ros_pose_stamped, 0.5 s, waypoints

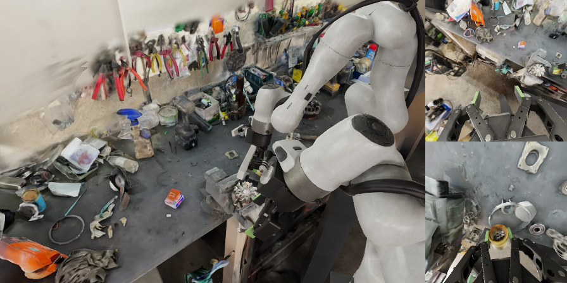R 386 -142 79, 1 23 -97, -27 -94 -22, 47. L 346 356 397, 48 -2 -88, -2 -100 2, 88. Camera 324 808 997, 20 -74 -64, -96 -27 1
right_pose: {position: {x: 0.3862, y: -0.1415, z: 0.0788}, orientation: {x: -0.984, y: 0.136, z: 0.013, w: 0.113}}
right_gripper: {position: 0.0467}
left_pose: {position: {x: 0.3464, y: 0.3558, z: 0.3974}, orientation: {x: 0.969, y: -0.008, z: 0.248, w: 0.010}}
left_gripper: {position: 0.0876}

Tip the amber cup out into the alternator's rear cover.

right_pose: {position: {x: 0.3772, y: -0.1316, z: 0.0708}, orientation: {x: -0.984, y: 0.127, z: 0.019, w: 0.125}}
right_gripper: {position: 0.0066}
